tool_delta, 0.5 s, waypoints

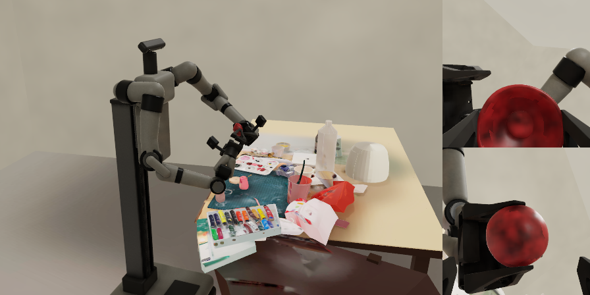R 64 599 1770, 24 -40 89, 38 -80 -46, 89. L 79 578 1818, -45 -49 -75, -55 -51 67, 58. Camera 861, 0 34 94, 100 0 0

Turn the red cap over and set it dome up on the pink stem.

R498501503498501501500 L501502502500503499494
